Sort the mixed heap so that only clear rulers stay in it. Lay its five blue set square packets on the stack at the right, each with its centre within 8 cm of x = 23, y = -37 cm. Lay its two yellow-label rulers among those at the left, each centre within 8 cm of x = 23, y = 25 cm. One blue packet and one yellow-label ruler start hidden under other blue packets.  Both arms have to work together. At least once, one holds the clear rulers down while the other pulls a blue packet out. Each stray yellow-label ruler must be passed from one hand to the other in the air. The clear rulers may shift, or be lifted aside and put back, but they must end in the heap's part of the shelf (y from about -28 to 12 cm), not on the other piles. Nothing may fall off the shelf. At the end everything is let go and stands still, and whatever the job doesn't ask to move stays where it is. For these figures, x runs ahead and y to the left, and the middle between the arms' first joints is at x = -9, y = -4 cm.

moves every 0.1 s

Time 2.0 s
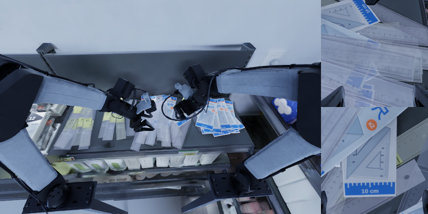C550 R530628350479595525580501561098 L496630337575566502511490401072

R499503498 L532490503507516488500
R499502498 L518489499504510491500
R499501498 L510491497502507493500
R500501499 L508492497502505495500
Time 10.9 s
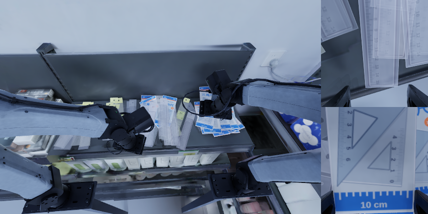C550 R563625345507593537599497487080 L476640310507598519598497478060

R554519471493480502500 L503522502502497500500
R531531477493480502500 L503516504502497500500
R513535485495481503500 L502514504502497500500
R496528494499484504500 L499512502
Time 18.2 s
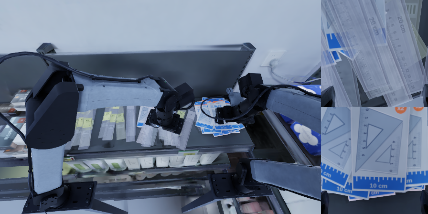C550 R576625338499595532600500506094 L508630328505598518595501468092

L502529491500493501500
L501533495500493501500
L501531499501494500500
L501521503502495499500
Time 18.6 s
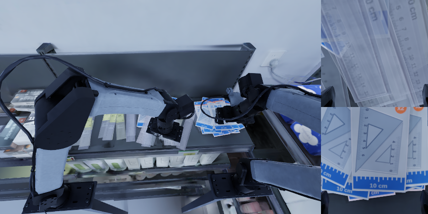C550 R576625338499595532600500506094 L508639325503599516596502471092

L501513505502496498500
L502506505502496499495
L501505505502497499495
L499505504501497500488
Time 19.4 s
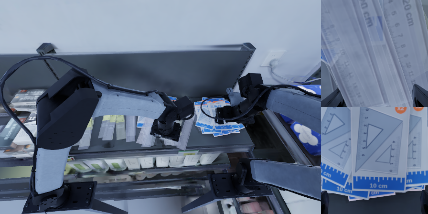C550 R576625338499595532600500506094 L510641326506598518596499472069

L494506501500498502490
L494505501500498503487
L494505501500499503492
L494505500500499503490
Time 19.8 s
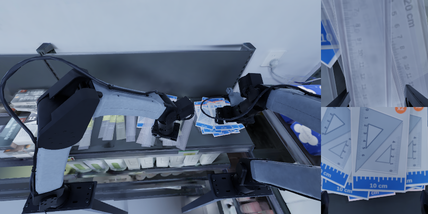C550 R576625338499595532600500506094 L510641326506598518596499473053

L494503501500499503494
L495503501500499503493
L495502500500500502495
L496502500500500502494
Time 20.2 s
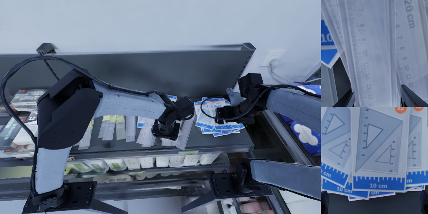C550 R576625338499595532600500506094 L510641326506598519597499474045

L496502499500499502500
L496502499500492502500
L497501499500484502500
L497501499499474502504
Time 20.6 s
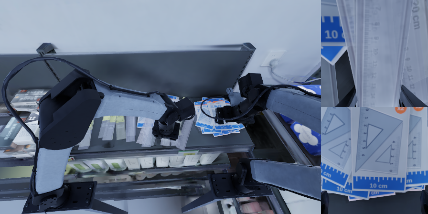C550 R576625338499595532600500506094 L509641326503598519598500482043

L497501500499466501500
L498501500500468500500
L499502501500472499500
L500502503501481499496
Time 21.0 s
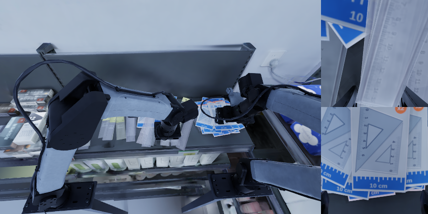C550 R576625338499595532600500506094 L509641324496598518600503508046

L502502505501488498500
L502502505502493498492
L501501506502495499494
L501499506501496499488
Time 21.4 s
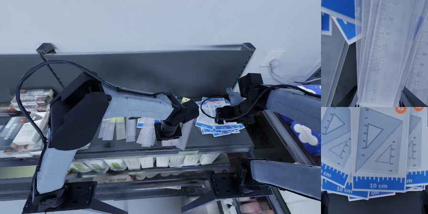C550 R576625338499595532600500506094 L509641324495598518599502514042

L500497506501497499489
L500489505501498499488
L499480504
L497468501
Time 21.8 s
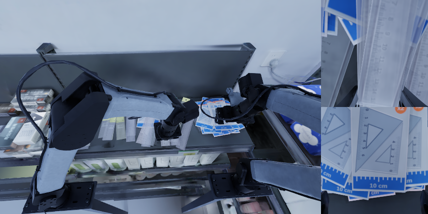C550 R576625338499595532600500506094 L507641324492598518599505516042

L497456498501499497490
L501453497501499495490
L504451497502499493490
L508456499503499491490
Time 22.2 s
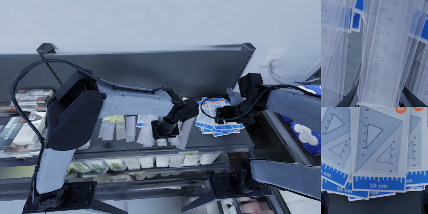C550 R576625338499595532600500506094 L504636323487598517598510517042

L510463500502500491490
L512470500502500491490
L513472501502501490490
L514473501502501490490
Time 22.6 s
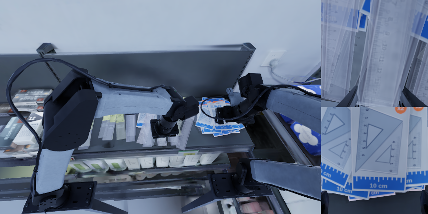C550 R576625338499595532600500506094 L503634323487598517598510518042

L514473501502501490490
L514475501502501490490
L511482500501501492490
L506492499499500496490
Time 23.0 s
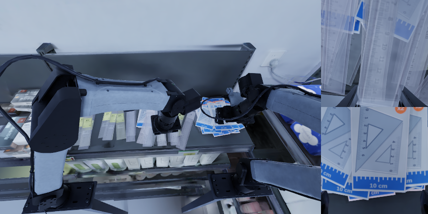C550 R576625338499595532600500506094 L506627324494598520598502518042

L504501498
L502504499
L500505499
L499505499
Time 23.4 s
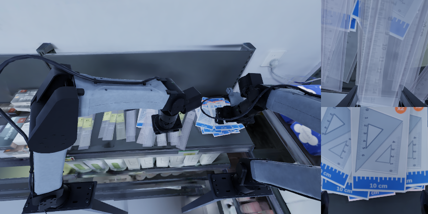C550 R576625338499595532600500506094 L507626324496598519598501518041

L500505500
L499505500
L499505500
L499504500
L499503500
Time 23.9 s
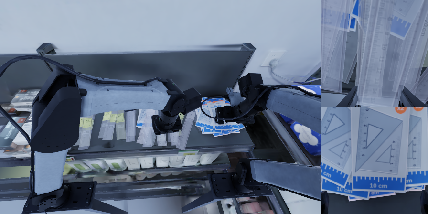C550 R576625338499595532600500506094 L507627324495598519598502518041

hold
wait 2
L490500501
L481500502501498500490
L457500503501496500490
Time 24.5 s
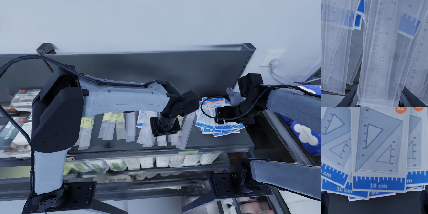C550 R576625338499595532600500506094 L503630323492598517598505518041

L438493507502493498490
L428489512503492496490
L428491514504492494490
L441507512504494495490
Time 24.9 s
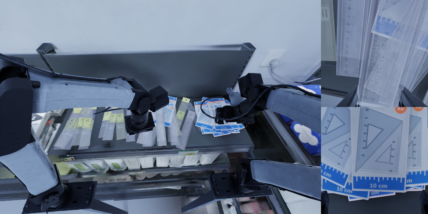C550 R576625338499595532600500506094 L478630325490598516595505530041

L453521508503496496490
L476528506503499497490
L492529507503501496490
L503520508504502495490
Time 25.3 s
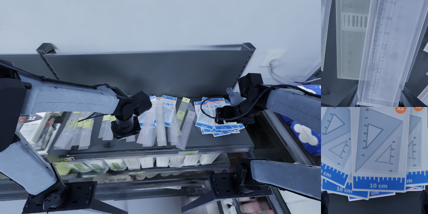C550 R576625338499595532600500506094 L467638325489598515594505533041

L505516508504502496490
L503510505503501497514
L502505503502501498514
L500501502501501498511
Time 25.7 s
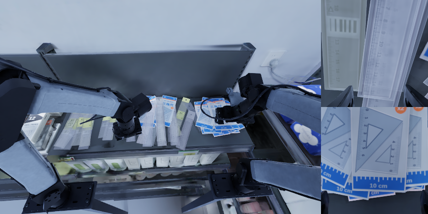C550 R576625338499595532600500506094 L468641326491598517594502533054

L499499501
L499488500
L499476499
L513466497500506499500
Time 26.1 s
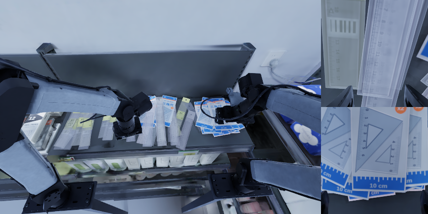C550 R576625338499595532600500506094 L469639327491598517595503532054

L525458495501511498500
L547466488501521499508
L562476480500529500508
L569489478499533501508
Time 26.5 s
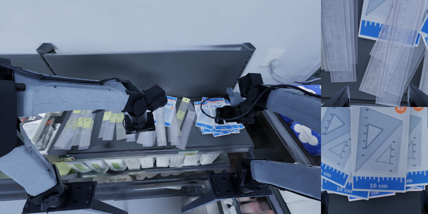C550 R576625338499595532600500506094 L486628325499598521599499512062

L568500478498533503505
L551502484498526503500
L537501488498521502500
L517499493499512501500
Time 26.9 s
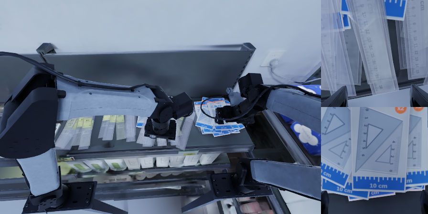C550 R576625338499595532600500506094 L504629320502598520599501486066

L506498495499507501500
L501499497499504501500
L501499497499503500500
L502499497
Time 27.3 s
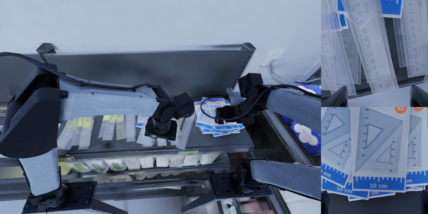C550 R576625338499595532600500506094 L504629320501598519599502483066

L503499498
L502499498
L502499498
L502499499
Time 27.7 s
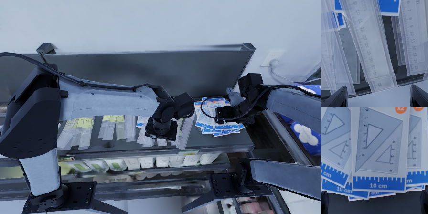C550 R576625338499595532600500506094 L504629319502598518598502481066

hold
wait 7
L500503502501496500500
L500507503501492500500
L500518505501483500496
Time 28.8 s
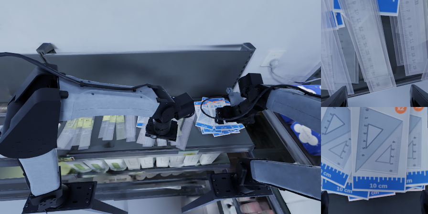C550 R576625338499595532600500506094 L504629319502598518599501484065

L499529507501476500500
L498534507501475501495
L497532507501476501500
L495524506502483501500
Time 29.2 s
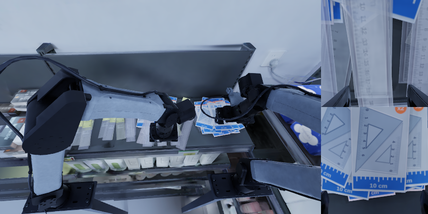C550 R576625338499595532600500506094 L506638320499598517600500504060

L494519504502488502500
L492514503502493502500
L491512502501495503500
L490511501501496504492
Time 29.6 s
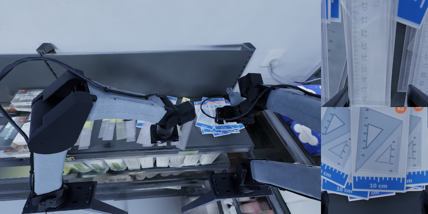C550 R576625338499595532600500506094 L506640321500598518600498510059

L490510502501497504492
L490510501501497504491
L490510501501497504495
L491509501500498504494
